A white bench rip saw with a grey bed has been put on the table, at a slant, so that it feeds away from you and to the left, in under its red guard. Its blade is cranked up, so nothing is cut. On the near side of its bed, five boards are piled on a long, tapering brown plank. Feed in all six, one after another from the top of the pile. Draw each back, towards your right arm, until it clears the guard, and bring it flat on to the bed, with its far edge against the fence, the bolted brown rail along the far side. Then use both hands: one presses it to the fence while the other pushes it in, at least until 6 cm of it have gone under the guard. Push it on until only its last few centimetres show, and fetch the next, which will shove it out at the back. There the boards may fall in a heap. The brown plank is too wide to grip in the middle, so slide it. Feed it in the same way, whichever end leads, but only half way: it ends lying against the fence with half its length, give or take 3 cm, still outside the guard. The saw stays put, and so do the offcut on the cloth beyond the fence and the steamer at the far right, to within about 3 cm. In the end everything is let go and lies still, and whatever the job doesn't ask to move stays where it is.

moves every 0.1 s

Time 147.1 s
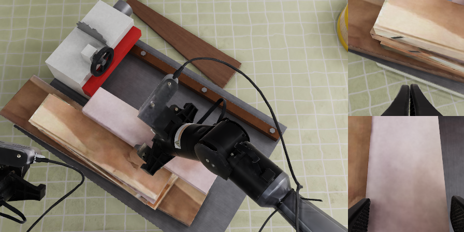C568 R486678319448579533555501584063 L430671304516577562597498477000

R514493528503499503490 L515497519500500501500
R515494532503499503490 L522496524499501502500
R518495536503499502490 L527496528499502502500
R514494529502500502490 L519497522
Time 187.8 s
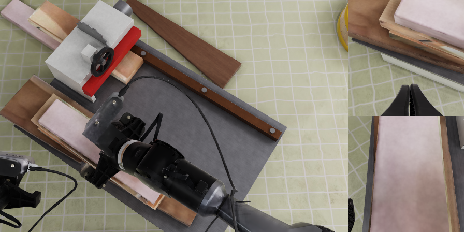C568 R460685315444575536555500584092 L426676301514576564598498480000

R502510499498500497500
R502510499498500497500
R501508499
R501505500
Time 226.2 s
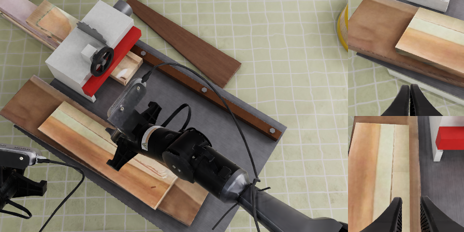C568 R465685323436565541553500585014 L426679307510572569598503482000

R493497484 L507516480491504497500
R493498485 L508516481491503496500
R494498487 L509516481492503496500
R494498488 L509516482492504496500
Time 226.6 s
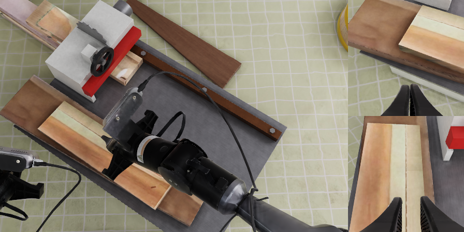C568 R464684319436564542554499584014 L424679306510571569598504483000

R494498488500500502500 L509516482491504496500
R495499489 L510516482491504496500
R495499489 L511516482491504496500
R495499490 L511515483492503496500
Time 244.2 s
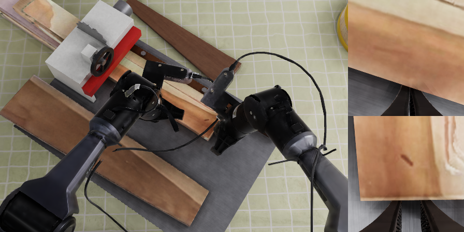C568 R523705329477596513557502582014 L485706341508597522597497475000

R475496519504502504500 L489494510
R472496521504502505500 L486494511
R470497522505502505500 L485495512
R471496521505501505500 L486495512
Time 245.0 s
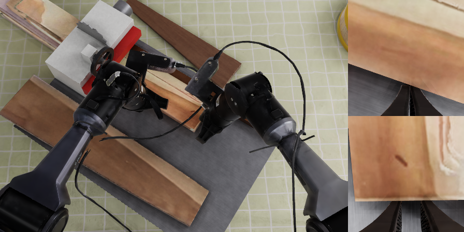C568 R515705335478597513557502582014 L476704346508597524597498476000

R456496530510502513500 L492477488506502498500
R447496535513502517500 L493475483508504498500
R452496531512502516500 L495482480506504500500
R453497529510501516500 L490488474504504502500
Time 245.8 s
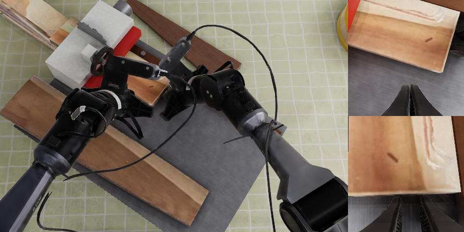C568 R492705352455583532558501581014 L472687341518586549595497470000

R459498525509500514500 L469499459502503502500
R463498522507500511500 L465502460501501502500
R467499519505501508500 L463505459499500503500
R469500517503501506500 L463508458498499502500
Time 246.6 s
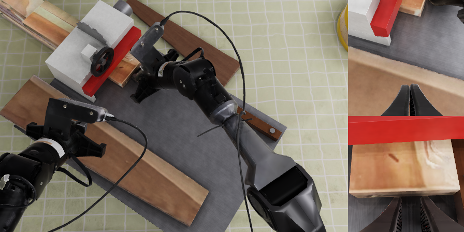C568 R475705363446575538558501581014 L451681323518577561596501472000

R503477488499500501500 L478514468494499501500
R506474481 L482515471493499501500
R508475473499499500500 L484515471493499501500
R509475466499499499500 L483515470494499501500
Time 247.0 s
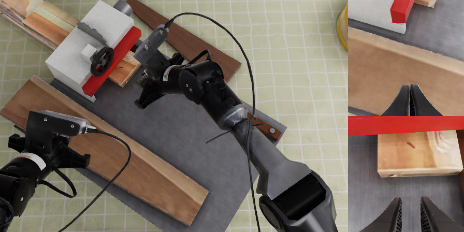C568 R479698355447577535557502582014 L444680319516575564597501474000

R504478476 L487515473493500501500
R504483474500500500500 L488516473493500501500
R506489469500500499500 L488516473493499500500
R508491463499500499500 L486516471492499500500
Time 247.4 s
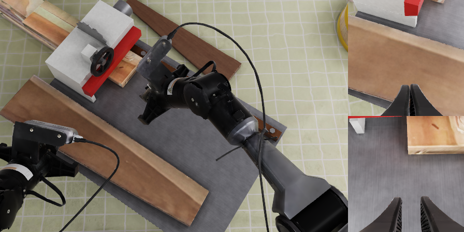C568 R482693344449579533556502583014 L439680315515574566597502476000

R504491473 L490516474492500500500
R504492473501500500500 L491517473492501500500
R506494469501500499500 L491519471491501499500
R508496463500500499500 L491519470490501499500
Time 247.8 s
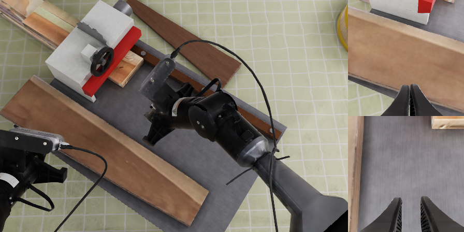C568 R485692333451581531555501584014 L434679312513572568598502479000

R504495473 L496519473490501499500
R504494473500500500500 L497519473490502499500
R505495469500500500500 L496519473491501498500
R508496463500500499500 L495519472491502498500
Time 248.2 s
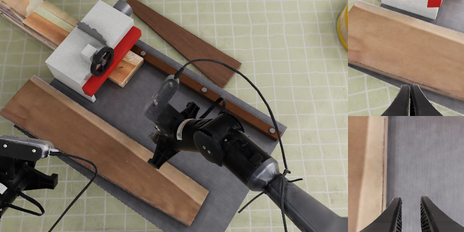C568 R488692321452583529553501585014 L430678310511571569598503481000

R504495473 L499519475490502498500
R504495472500500500500 L501519475490503498500
R505496471500500500500 L502519476491502497500
R506496470500500499500 L502519476491503497500
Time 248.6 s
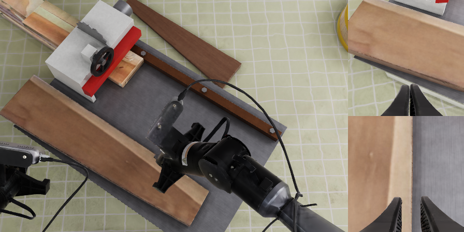C568 R490691310454585527552501585014 L427678307510571570598503482000

R504496474 L504519477491503497500
R502496483500501500500 L507519479491504497500
R501497486 L508519480491504497500
R501498488499500500500 L509519480490503496500
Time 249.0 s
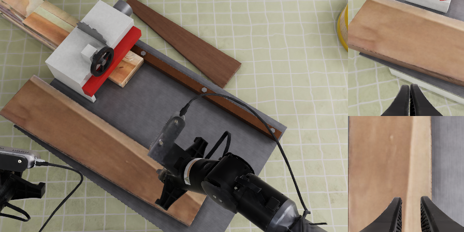C568 R492690304455585527552500585014 L425678306509571570598504483000

R502499488 L509518480490503496500
R501499489 L509518481490503496500
R501498490 L510518482491504496500
R501498490 L510518482491504496500
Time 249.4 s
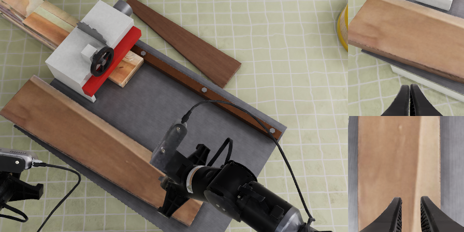C568 R493690300456586526551501586014 L424678305509571570599504483000

R501498491 L511518482491504496500
R500498491500500500500 L511518481491504496500
R499498495 L511518482491504496500
R499498497 L512518483491504496500
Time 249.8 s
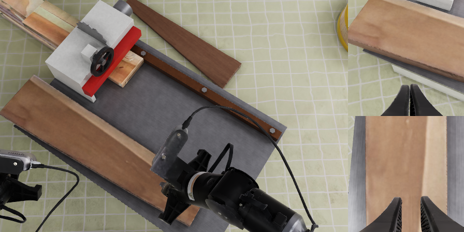C568 R493690298456586526551500586014 L424678305509571570599504483000

L512518483491504496500
L512518483491504496500
R498499500 L511515486492504496500
R498499500 L508510490494503497500
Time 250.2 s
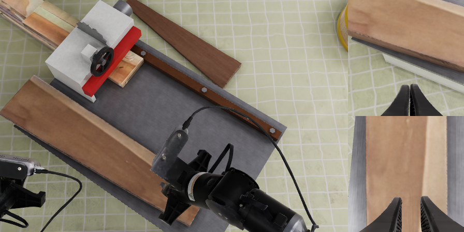C568 R493690297456586526551500586014 L426682302513575565598500481000

L504506494497502499500
L502503497
hold
hold
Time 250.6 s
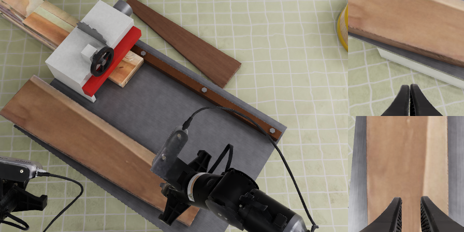C568 R493690297456586526551501586014 L427683300514576564598499480000

hold
R506508496499501498540
R513515491498501496540
R512514492498500496540
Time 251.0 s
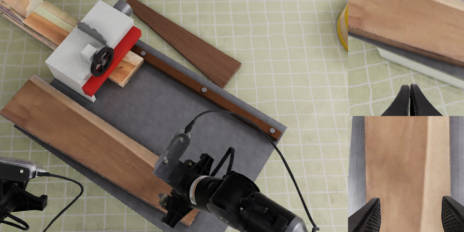C568 R495693296459588525552501585055 L427683300514576564598499480000

R511515493498500496540
R509515494498500496536
R509516494497500496519
R506512496498500497505
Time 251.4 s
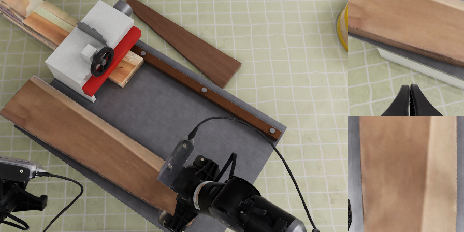C568 R498697294462590522552500585097 L427683300514576564598499480000

R502511499
R499511501498500498500
R497512502498500497500
R496512503498500497500
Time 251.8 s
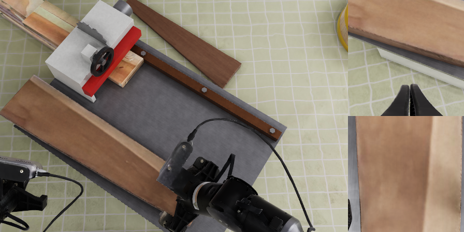C568 R499700293464591521552501585097 L427683300514576564598499480000

R495511503
R495510503499500498500
R496508503
R496505503
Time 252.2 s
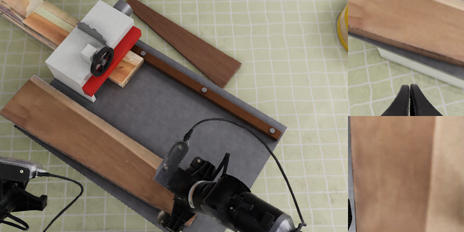C568 R498702294466592520552501586097 L427683300514576564598499480000

R497503502
R497502502
R497502502
R497502502
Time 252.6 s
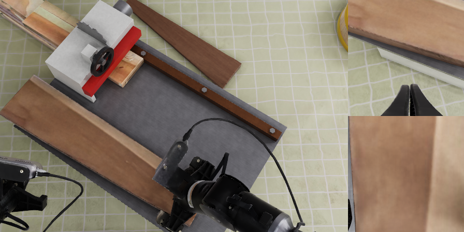C568 R498703294466592520552501585097 L427683300514576564598499480000

R498502502
R499501501
hold
hold
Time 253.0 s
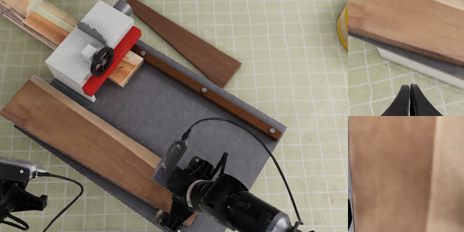C568 R497703294466592520552501585097 L427683300514576564598499480000

hold
R500500500500500499474
R500501500500500499474
R500501500500500500484
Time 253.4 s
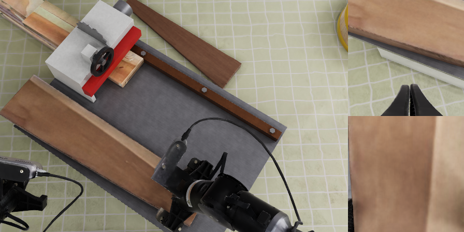C568 R497703294466592520552500585089 L427683300514576564598499480000

R500501500500500500484
R500501500500500499483
hold
R513501491
R525501483
R525502483
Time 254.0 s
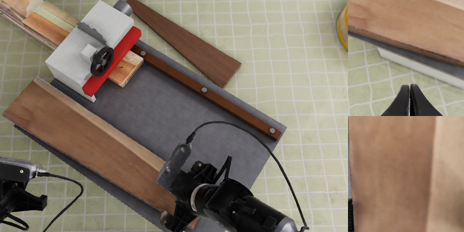C568 R500703292466592521552500585089 L427683300514576564598499480000

R531502479
R535501476
R534501476499500499490
R536501475
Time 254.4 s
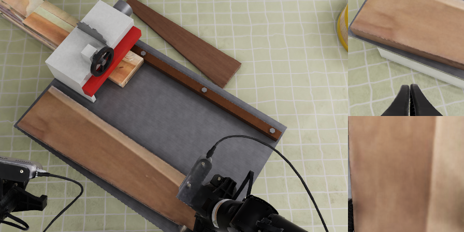C568 R509703286466592521553500585089 L427683300514576564598499480000

R537500474
R535500476
R536500475
R538499474
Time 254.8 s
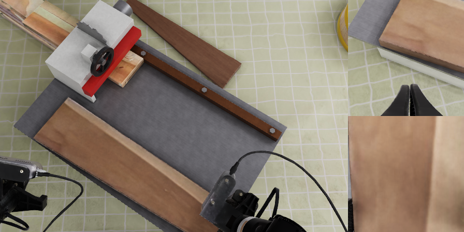C568 R519703278466592521553500585089 L427683300514576564598499480000

R535500477499500499490
R538499485
R541499492
R534499496
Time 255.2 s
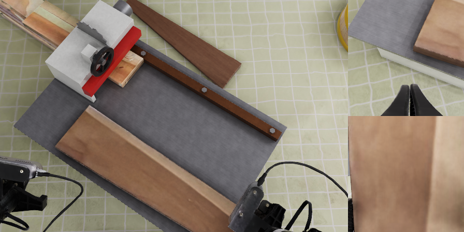C568 R531703274467592521553500585089 L427683300514576564598499480000

R532499504500501500490
R533498513
R527498512
R527498515 L509499511498502500500
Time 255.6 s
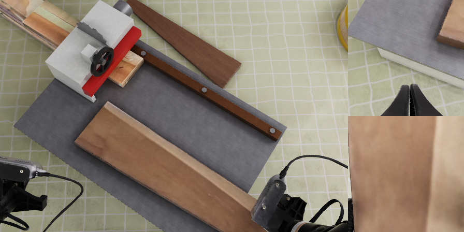C568 R541703278468593520553500585089 L427683300514576564598500479000

R529498520 L519497521496504501500
R523498516 L516494520498503500500
R517497518500502502490 L518495525497502500500
R515497522500503502490 L522495529496503501500
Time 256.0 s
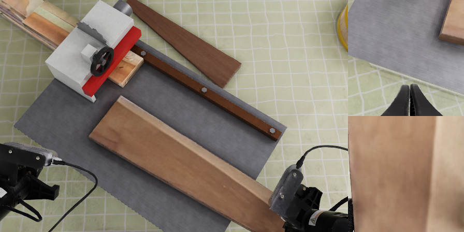C568 R549703282468593519551500586089 L434682306516578560596500473000

R515496524501504502490 L526495532495504500500
R516496528501505502490 L528496532495503500500
R517497529500506502490 L530499532495503501500
R515497527500506503490 L528498527496502501500
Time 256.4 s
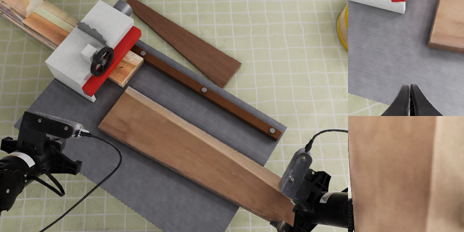C568 R554703290468593518550500586089 L443682316518582554595500468000

R514497529500507503490 L529500526495500501500
R512497531500507503490 L532501525495500501500
R509497527500507503490 L527502520495499501500
R500498522501507503490 L526503518495499501500
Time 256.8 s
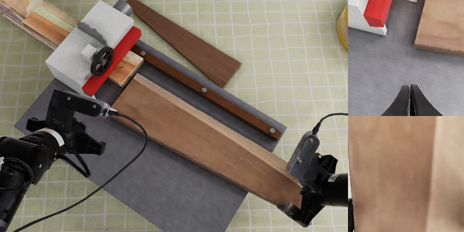C568 R558703297468593518551501586089 L453682324517585550594500467000

R493498518501506503490 L524503517495499501500
R490498516501506503490 L523503516496499501500
R489498515501506503490 L519502513497499501500
R492498511501505503490 L511502508
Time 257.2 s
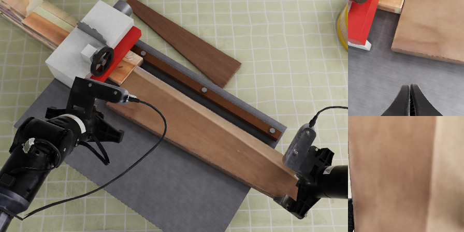C568 R556703301468593519552501585089 L460683329517586548594500467000

R492498510500505503490 L510502507497499500500
R491498511501505503490 L509502506497499500500
R490498511501505503490 L510501506
R490498510501505503490 L509502506
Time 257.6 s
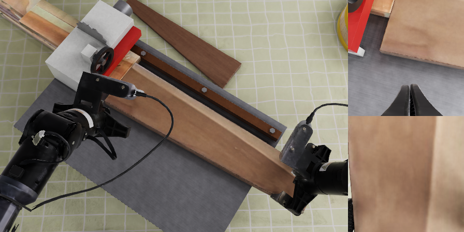C568 R555703302469593519552501585089 L463683331517587546594499467000

R490498510501504503490 L509501506
R490498510501504503490 L509502506498499501500
R490498510501504503490 L509502505
R491499509501504503490 L506501504
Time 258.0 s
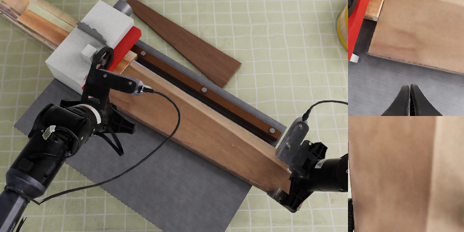C568 R553703304469593519553501585089 L465683332516587546595500467000

R493499507501504503490 L503501502
R494498506501504503490 L502501501
R495498506501503503490 L502501501
R495499506501504503490 L501501501
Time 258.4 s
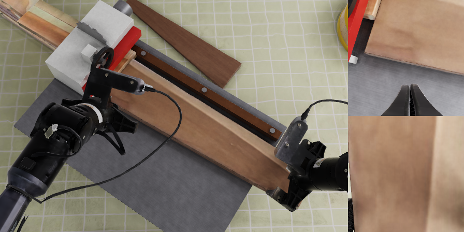C568 R553703304469593519553501585089 L466683333516588546595500468000

R495499505501503503490
R495499505501503503490
R496499505501503503490
R496499505501503502490
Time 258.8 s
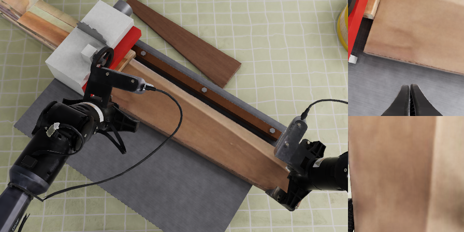C568 R553703304469593519553501585089 L466683333515588545595500468000

R496499504501503502490
R496499504501503502490
R497499504500503502490
R499499503
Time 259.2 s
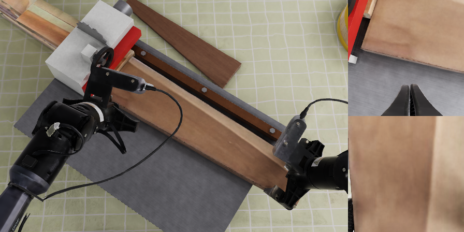C568 R552703305468593520554501584089 L466683333515588545595500468000

R500499502
hold
hold
hold
hold
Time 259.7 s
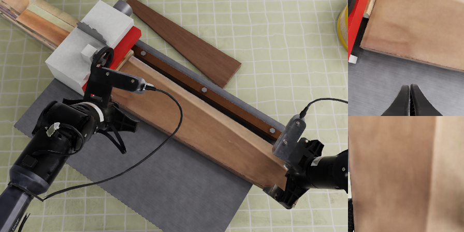C568 R552703305468592520554501584089 L466683333515588545595500468000

R500499500500501501514
R500498500500501501510
R510499493500500500507 L512507496495499501500
R524501481500495497500 L523513493491498501500
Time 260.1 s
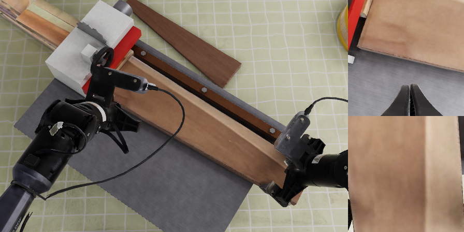C568 R552702307465591523560503580097 L468684333515589543595499468000

R527502478500493496500 L532520489488496501500
R524503478500491496500 L534523488487496501500
R516504480499491496500 L528518490490496501500
R514504479499491497500 L525522490491497502500
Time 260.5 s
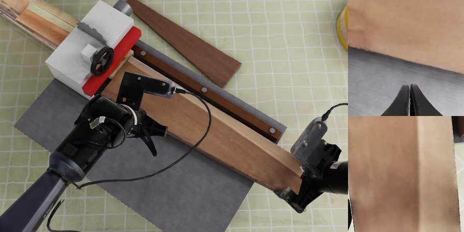C568 R558702304466591524561502579097 L479691329512594531596497472000

R514504478499491497500 L524526490492497502500
R511503480499491497500 L517521492494498501500
R511503481498491497500 L513523493496498501500
R511503480498492496500 L511523494497499501500
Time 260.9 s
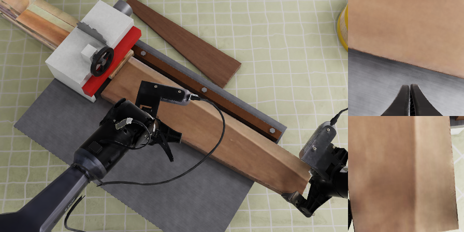C568 R562702302466591524561501579097 L485699326509596525597497474000

R509503481498492497500 L509519495
R509503481497492496500 L505517498
R511504480496492495500 L501514499
R513504480496493494500 L502509504
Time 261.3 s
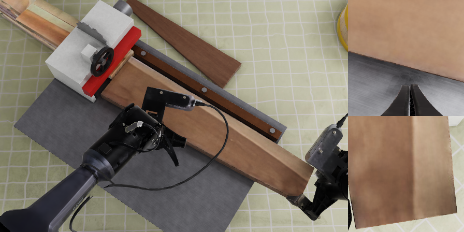C568 R565702301467591524562502579097 L487703325509597523597498475000

R514504480496493493500 L504506507
R513503483495494492500 L506503510
R511503485493495491500 L507500512
R510502487493496491500 L506498511
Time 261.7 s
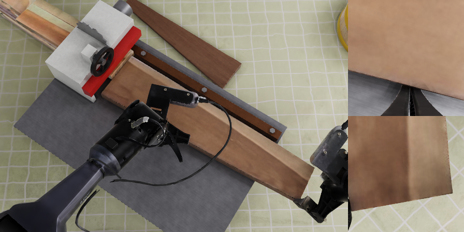C568 R568702299471593521563502577097 L488705328508597523597498475000

R508502488494495493500 L503499507
R507503488495495493500 L504498508
R506504488495495493500 L505498509
R507504489494495493500 L506497511
